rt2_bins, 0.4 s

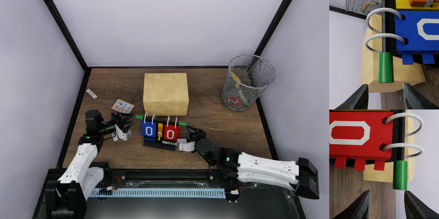R 186 -100 167, 82 45 -36, 41 -2 91, 37. L 247 172 180, 52 -80 -29, -39 7 -92, 36. Camera -172 3 959, 52 1 -86, 0 -100 -1

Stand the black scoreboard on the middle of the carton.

0 128 128 128 129 128 128 155 128 128 128 128 128 128 152
